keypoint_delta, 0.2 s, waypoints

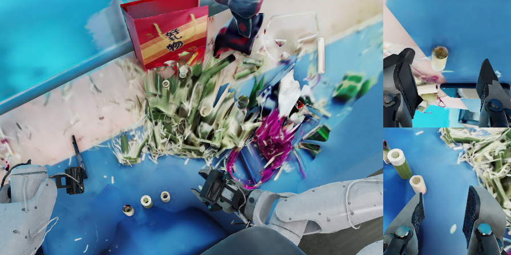R 16 1115 200, -82 40 40, 44 0 90, 39. L -408 1179 189, -29 95 15, 13 20 -97, 56. Camera 1246, 0 96 30, 100 0 0

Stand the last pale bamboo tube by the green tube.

R500500500498500496502500504 L488502516466487483482497495
